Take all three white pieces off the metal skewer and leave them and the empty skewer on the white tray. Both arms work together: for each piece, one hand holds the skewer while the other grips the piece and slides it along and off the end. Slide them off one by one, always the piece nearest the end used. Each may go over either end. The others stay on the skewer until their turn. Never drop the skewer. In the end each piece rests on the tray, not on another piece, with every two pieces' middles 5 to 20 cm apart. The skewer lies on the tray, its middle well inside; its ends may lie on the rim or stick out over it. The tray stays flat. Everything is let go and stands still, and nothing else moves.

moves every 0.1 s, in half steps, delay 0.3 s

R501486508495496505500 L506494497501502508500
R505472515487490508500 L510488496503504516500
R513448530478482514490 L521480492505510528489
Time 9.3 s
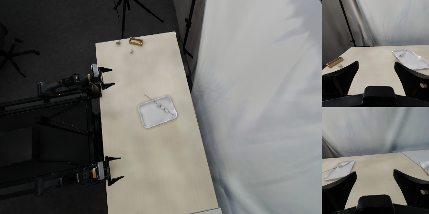C573 R440749233595523522521505402100 L414750382595518526525509403100

R521434539470476515490 L532472488504512534489
R518448531476480512495 L527478489501510526495
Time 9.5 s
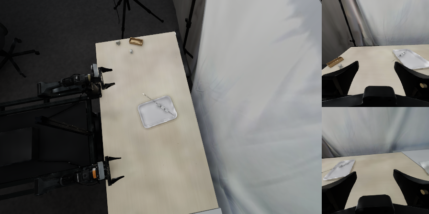C573 R440748233594526523522505403100 L414750383594522526524511403100

R523454537476478512493 L533482490502512526493
R530456544474476515494 L539486489503514530493
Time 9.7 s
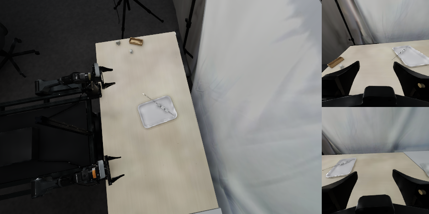C573 R442743236591532526528499404091 L416748382592530523519514403090

R527462538477478510500 L535488490502512526500
R534462541475476510493 L541490489502514526492
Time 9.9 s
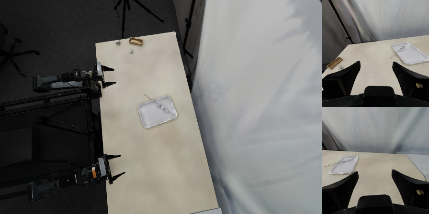C573 R444738240587538530535494407086 L419746381590539520515517402085

R539464550474472513493 L549494487503516528492
R535470547479476510500 L543494489500514524500
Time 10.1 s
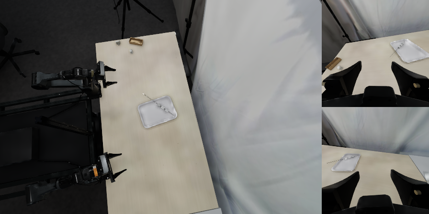C573 R445735242585541533540489409085 L421745381588544518511519402083

R539474550479476510493 L546498486500516524492
R544476557479474510493 L552504485501516528492
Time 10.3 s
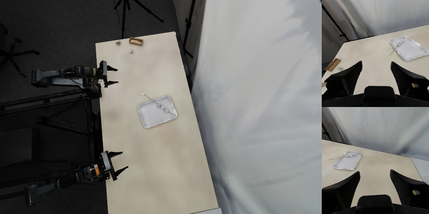C573 R448732246581547536547485413078 L425745380584551516506520402076

R542478554479474508500 L548506486500514524500
R543484558481472507493 L552510483500514524493
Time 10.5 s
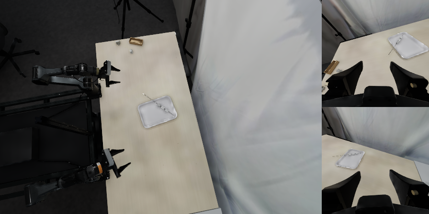C573 R451730250577550538552483416075 L428745379581557512500522402072

R546490565481470509493 L556516482502518526493
R542492564481472509500 L554518484502516524500
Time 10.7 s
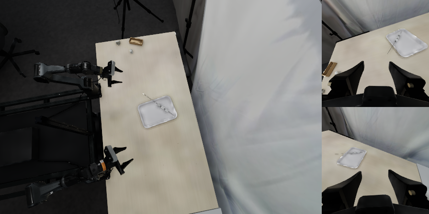C573 R456727255572556541560479423070 L433746378576565509493522403067

R542498568481470507493 L554522483502518524492
R545502569483468507493 L555530478499518527492
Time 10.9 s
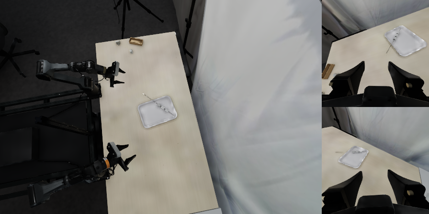C573 R459727259569559543565477428065 L437747377572569507489521403062

R542506568483470507500 L553528477498518525500
R541510572485468507494 L556538474499520527492
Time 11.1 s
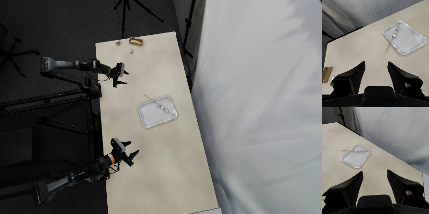C573 R463727265562564545573475436060 L442751377565576504481521404056

R539514574485468507495 L558546472499522527493
R533514563487472504500 L550542473498518523500
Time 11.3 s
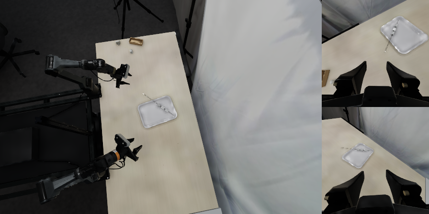C573 R466728269558567547577474442058 L445753376560580501476520405055

R526516558489476504500 L548548471498518523494
R526518556490476504500 L547554469496520525494
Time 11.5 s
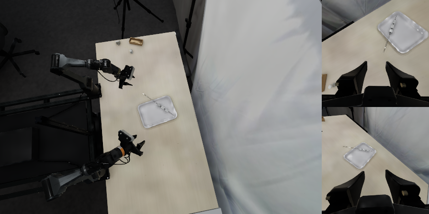C573 R470729275552570549582474449054 L450756374554584498469518407048

R523518553492478503500 L545554470496518523500
R518518548492480503500 L541560468496520523500
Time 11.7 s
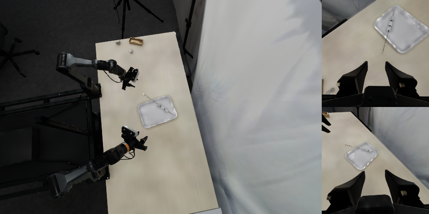C573 R473730281547573550586474457054 L455761372547588495462515409044

R513516540494482503500 L537560469496518523500
R512514534494484503500 L533558470496518521500
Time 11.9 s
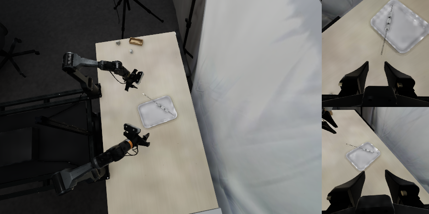C573 R475732284544574551588474461054 L458765371541591493457513411043

R509510527496488503500 L524544474497514517500
R506508521496490503500 L516536477496512513500
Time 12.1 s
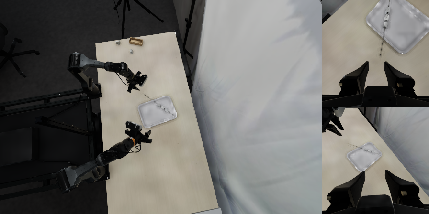C573 R476733287541575551590474466054 L461771369535593491452509413043

R503506518498492500500 L512530478496510511500
R503506516498494500500 L511528480495508509500
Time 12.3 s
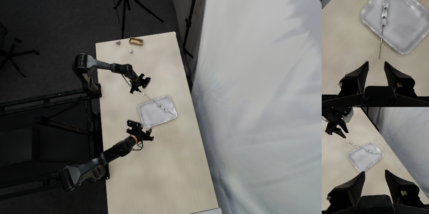C573 R477734289539576552591474469054 L463775368529595489448506415043

R503504516 L509524480495506507500
R504502513500494500500 L509518482497506507500
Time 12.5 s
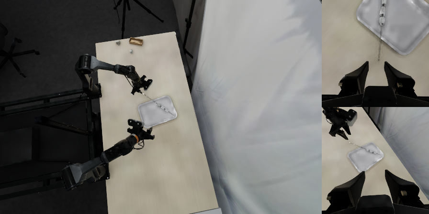C573 R477735290538577552592474470054 L464778367526596488446504416043

R504502511 L507516483497506507500
R504502510 L507514484497506507500
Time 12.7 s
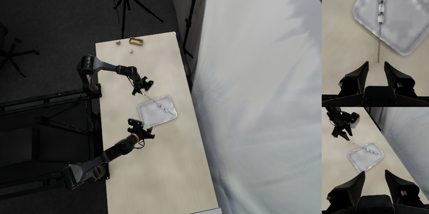C573 R477736291537577552592475472054 L465781366524596487444502417043

R504500510498496500500 L505516485497504507500
R504500510 L505514485497504505500
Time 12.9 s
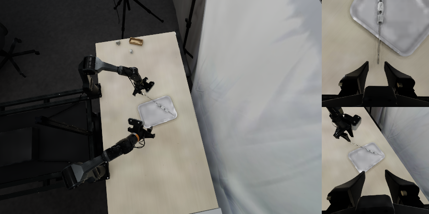C573 R478736292537577553593475472054 L466782365523596487443502418043

R503500508 L504508485
R501502506 L502504487
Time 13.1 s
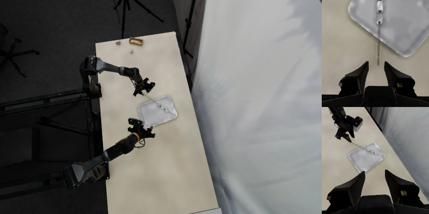C573 R478736292536577553593475473054 L466783365521597486442501419043

R501502506 L502500489
R501502504 L502498489
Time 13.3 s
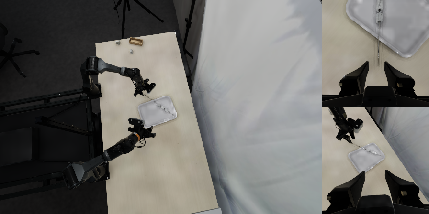C573 R478736292536577553593475473054 L466784365520597486441501419043

R501500504 L502498489
L502500489
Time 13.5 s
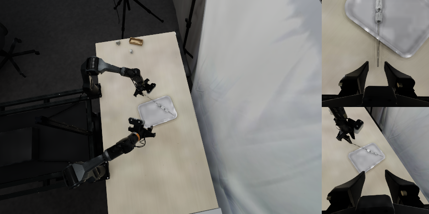C573 R478736293536577553593475473054 L467784364520597486441500419043

L501500492
L499500494
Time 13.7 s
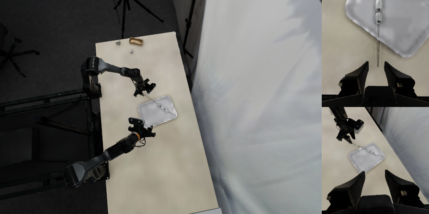C573 R478736293536577553593475473054 L467784364520597486441500419043

hold
hold
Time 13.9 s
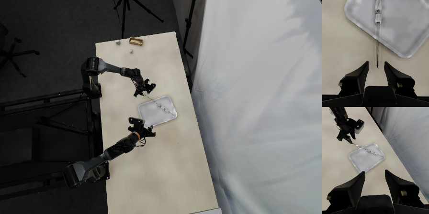C573 R478736293536577553593475474054 L467784364520597485441500419043

hold
hold
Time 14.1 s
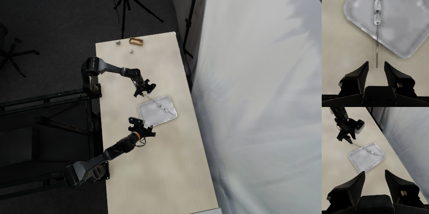C573 R478736293536577553593475474054 L467784363520597485441499419043

R504506510500496500500 L502516498
R507510517498492500500 L503532495
R512520532496486503500 L505546495
R514526546497482505500 L504554497
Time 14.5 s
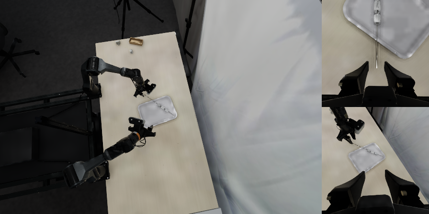C573 R479736294535578552593474475054 L467785363519597484441499419043

R513530553497478505500 L502546500
R511532553497478505500 L500534500
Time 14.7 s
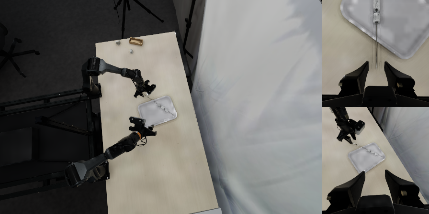C573 R480738295534578552594474478054 L467788362519597484441498420043

R507534554496478503500 L498518500500498500460
R507534552496478503500 L498508502500498500460
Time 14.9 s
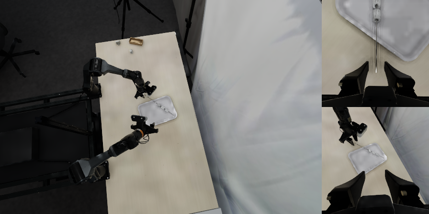C573 R481740299530579553596475484054 L467792362518597484441498420043

R505536552497478505500 L498504502500498500473
R505538550499478504500 L498504502500498500493
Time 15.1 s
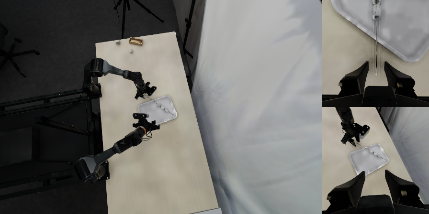C573 R482743304525581553597476490054 L467793362519597484441498419027

R503540550499478504500 L498504502
R500540549499478504500 L498504502
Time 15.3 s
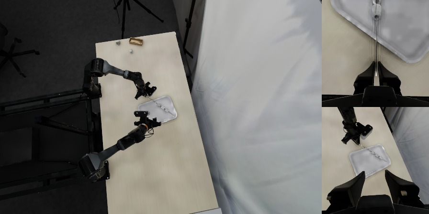C573 R484748309520582554597477498054 L467793362519597484441498419001

R498540547499478504500 L498494502499500496500
R496540547499478504500 L498484502497500492499
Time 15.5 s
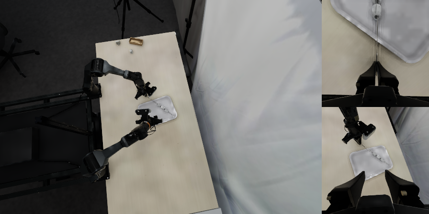C573 R484751312517582554598478502054 L467793362519597484441498419001

R494542546501478504500 L495474507495506493499
R494544546501478504500 L496462513495512493499
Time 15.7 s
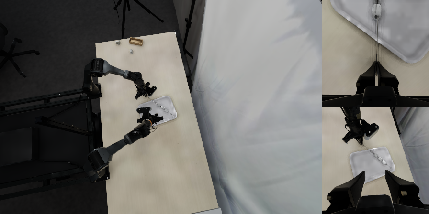C573 R484754316513583554597479509054 L467793362519597484441498419001

R491544544501480504500 L490460536497524494499
R491544542501480504500 L479462552499532496499
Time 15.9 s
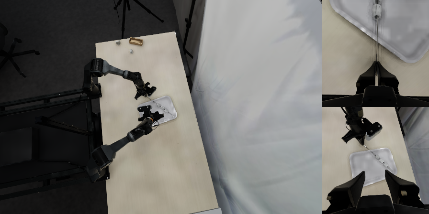C573 R484758319509584554597480515054 L466793361520596482440497420001

R489544541501480504500 L473474566500540498499
R486544539501480504500 L471482568500542498499
